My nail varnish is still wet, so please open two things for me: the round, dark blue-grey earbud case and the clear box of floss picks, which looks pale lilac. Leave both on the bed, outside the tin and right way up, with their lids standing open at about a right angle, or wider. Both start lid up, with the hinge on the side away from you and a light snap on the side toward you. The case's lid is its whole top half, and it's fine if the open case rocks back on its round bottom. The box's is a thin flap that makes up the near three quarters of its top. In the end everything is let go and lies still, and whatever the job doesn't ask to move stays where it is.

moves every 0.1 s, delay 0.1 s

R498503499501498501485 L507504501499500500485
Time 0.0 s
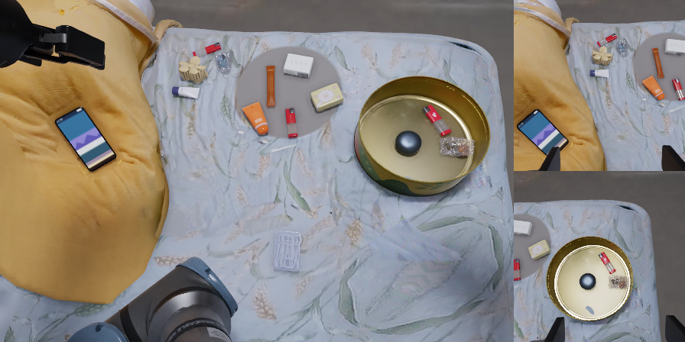C566 R587586313507587550599500487087 L434590332507588547599500486087

R496507497501496501485 L515509502499500500485
R491516494504489503485 L535520504497501501485
R487524491505484504490 L552532507495501501490
R483532488507479505500 L568541509493501501495
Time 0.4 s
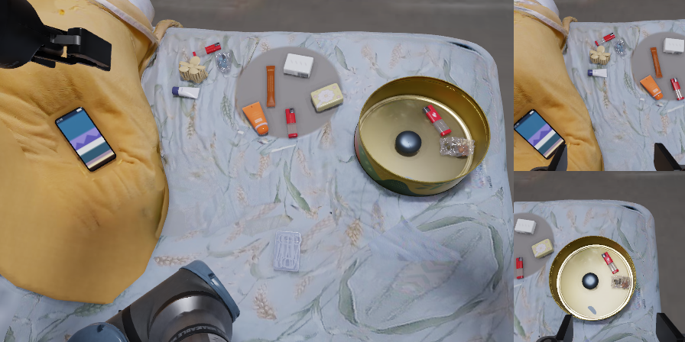C566 R586587313504586551600501491073 L438592332506588547599500486075

R481536486508476506500 L579547510492501501500
R479539485509474506500 L586551510491502502500
R478541485509473506500 L590553510491502502500
R478541484510473506500 L592554510491502502500
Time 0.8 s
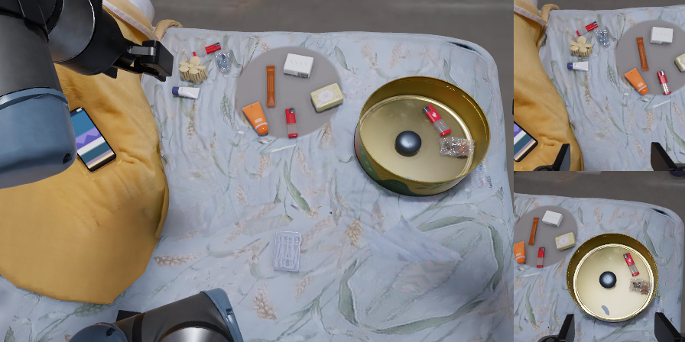C566 R582596310490583555599506510072 L455602335506591541599500485072

R478541484510472507500 L593555510491502502500
R478541484510472507500 L593555510491502502500
R478541483510472507500 L593555510491502502500
R477541483510472507500 L593555510491502502500
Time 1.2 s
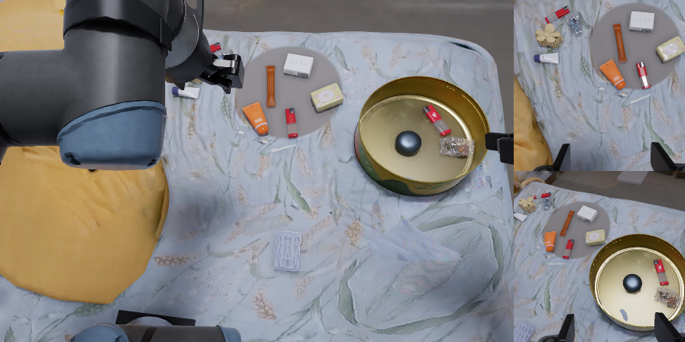C566 R576606306472577557594510533072 L477615337506594533599500483072

R477542483510472507500 L594553511492502502500
R478541483510473507500 L594552512492501502500
R478541483510473507500 L594552512492501502500
R481536485509476506500 L594552512492501502500
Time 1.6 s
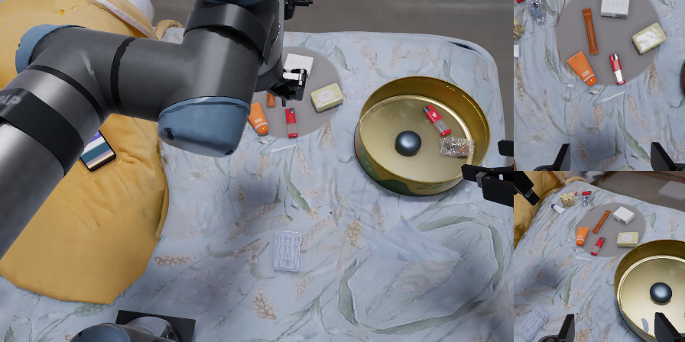C566 R571616302455571554583511555072 L499628340504597526598500481072

R483533486508479506500 L593552511492502502500
R487525490506484504500 L593553511492502502500
R490519492504488503500 L593553511491502502500
R493512495503492502500 L593553512491502502500
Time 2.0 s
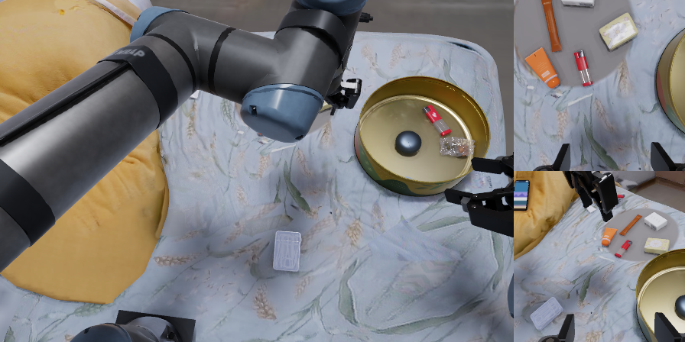C566 R566624299442565549571511570072 L521641343503598519598501480072

R496507497502495501500 L594553512491502501500
R498504498 L594554511491502501500
R499503499 L594554511491502501500
L592553511491502502500
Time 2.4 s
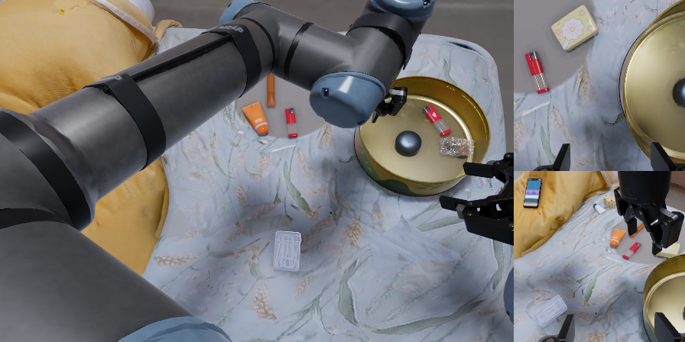C566 R565626298439563547567510573072 L544654346502599511598500478072

L591552511492502502500
L582547510492501502500
L574542509493501501500
L558533506495501501500
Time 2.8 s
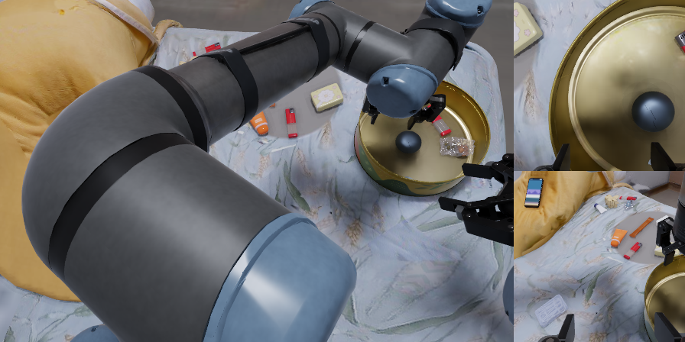C566 R565626298438563547567510574072 L565666348501600504597500477072

L544525505496501500500
L528516503
L517509502
L509505501
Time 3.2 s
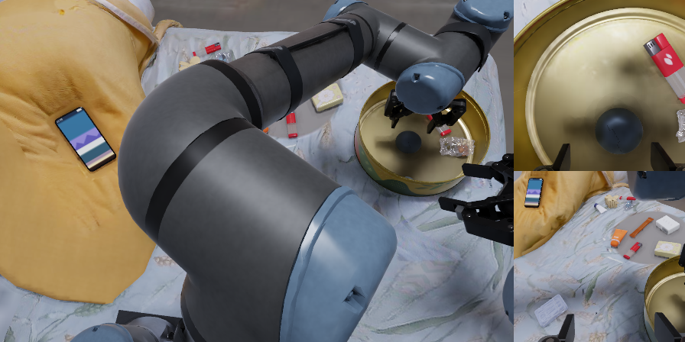C566 R565626298438563547567510574072 L576673349500600500597500476072

L505502501
L503501500
L502500500
hold
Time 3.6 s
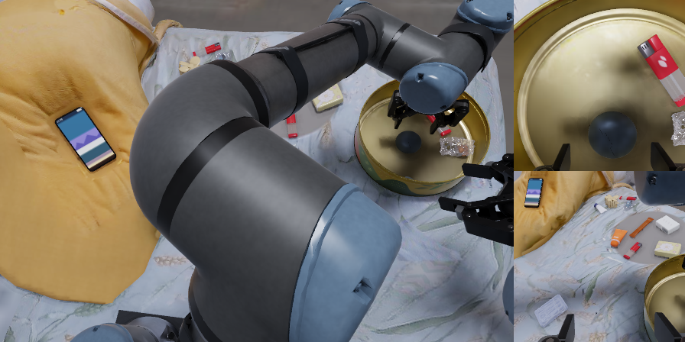C566 R565626298438563547567510574072 L578674350500600500597500476072

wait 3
L500506499501498499500
L500512498502497497500
L501523497503495495500
L501534494504493493500
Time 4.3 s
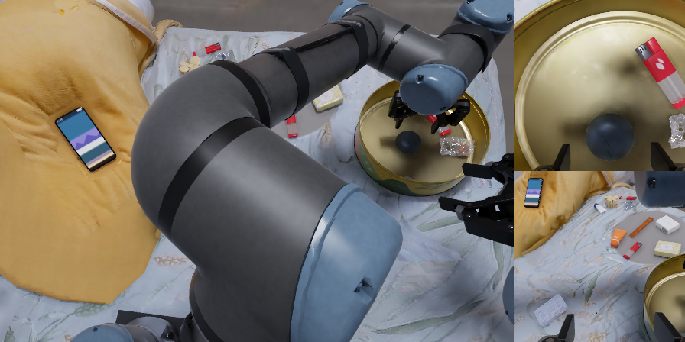C566 R565626298439563547567510574072 L579674350501600501597499477072

L501532494504493493500
L501528495503494493500
L500519496502495495500
L499512497501497497500
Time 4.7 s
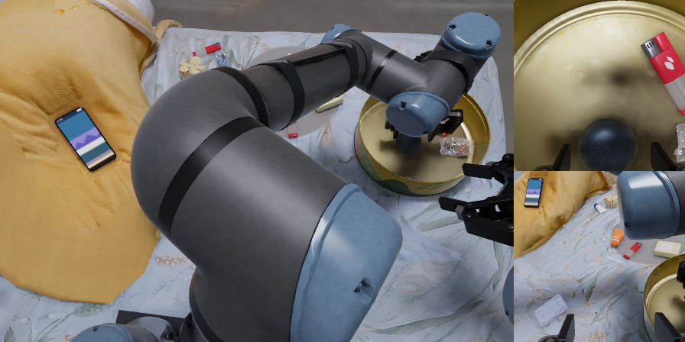C566 R565626298439563547567510574072 L579682349507600504598494482072

L498507498
L498504499
L498502499
L498502500
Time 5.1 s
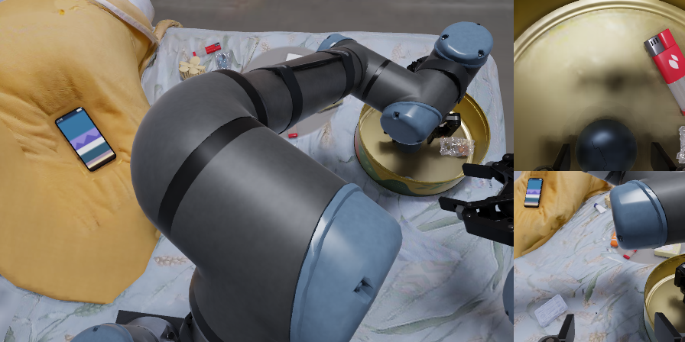C566 R565626298439563547567510574072 L580684348509599505598492484072

L498501500
L498501500
hold
hold
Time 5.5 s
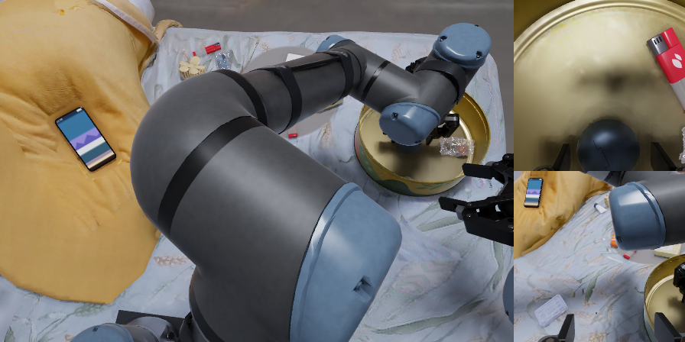C566 R565626298439563547567510574072 L579684348509599505598492484072

hold
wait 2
L500499500500500500460
L500499500500500500460
L500499500500500500460
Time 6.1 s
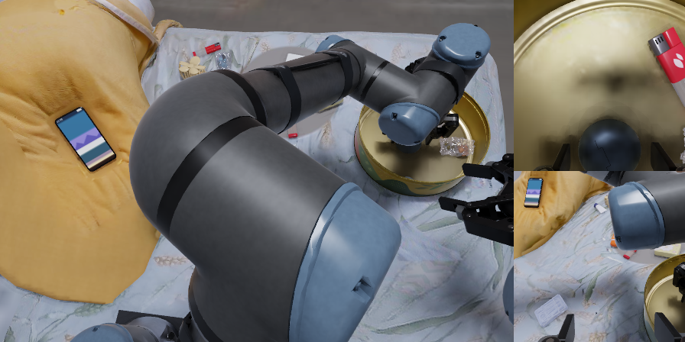C566 R565626298439563547567510574072 L579684348509599505598492484072

hold
L500500500500500500460
L500500500500500500460
L500491500500500500460
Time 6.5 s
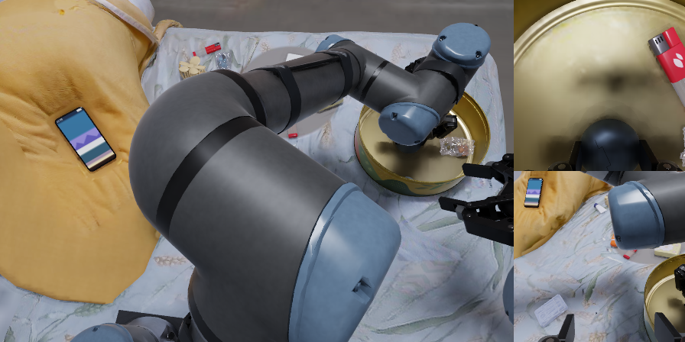C566 R565626298439563547567510574072 L579684348509600505598492484053

L501482500500500500460
L501458500
L501436501
L495422502
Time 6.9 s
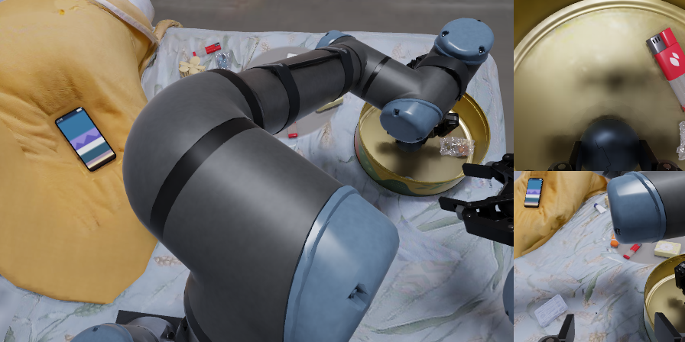C566 R565626298439563547567510574072 L579680348509600504598492484053

L489415503500500498490
R495503505500498501500 L466429506499501496490
R490506510501496501500 L446445510498501494490
R477515523503490503500 L425464513497501491490
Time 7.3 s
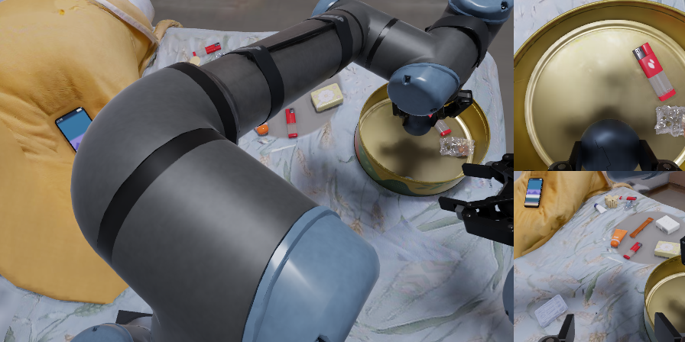C566 R565626298438563547566510574072 L576662349510599504598491484053

R465523534505485504500 L409482513496501490490
R454531545506481505500 L400490514496501489490
R447536552507477506500 L396495514496501489490
R442539555508476506500 L396497510495501489490
